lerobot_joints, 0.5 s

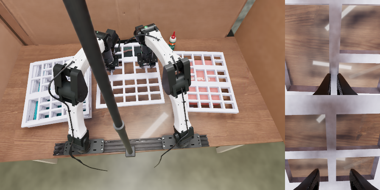R joints 22 124 120 -88 0 20, 388 -94 160, 3 -2 -100, 3 -100 2, 38. L joints -22 117 108 -78 -3 -24, 381 104 153, 7 0 -100, 4 -100 0, 8. Camera -162 -45 873, 47 -2 -88, -5 -100 -1
{"right_j1.pos": 21.9, "right_j2.pos": 123.6, "right_j3.pos": 120.3, "right_j4.pos": -88.0, "right_j5.pos": -0.5, "right_j6.pos": 20.0, "right_grip.pos": 41, "left_j1.pos": -22.0, "left_j2.pos": 117.3, "left_j3.pos": 108.4, "left_j4.pos": -78.1, "left_j5.pos": -2.7, "left_j6.pos": -24.2, "left_grip.pos": 9}

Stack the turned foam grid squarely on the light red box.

{"right_j1.pos": 22.0, "right_j2.pos": 120.7, "right_j3.pos": 113.9, "right_j4.pos": -83.1, "right_j5.pos": -0.5, "right_j6.pos": 20.0, "right_grip.pos": 41, "left_j1.pos": -22.0, "left_j2.pos": 117.3, "left_j3.pos": 108.4, "left_j4.pos": -78.1, "left_j5.pos": -2.7, "left_j6.pos": -24.2, "left_grip.pos": 0}
